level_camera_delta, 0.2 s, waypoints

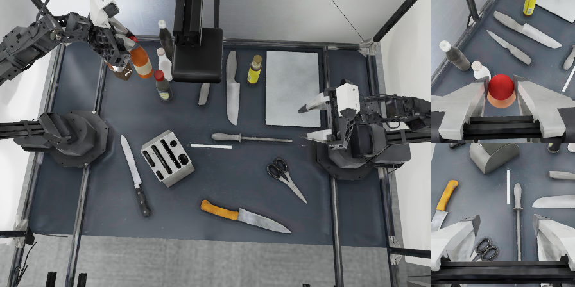R 230 739 257, -81 58 3, 4 0 100, 62. L -219 681 461, 60 72 34, 50 0 -87, 27. Camera 1037, 0 96 26, 100 0 0

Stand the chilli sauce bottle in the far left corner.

R500500500 L463514502500490500473
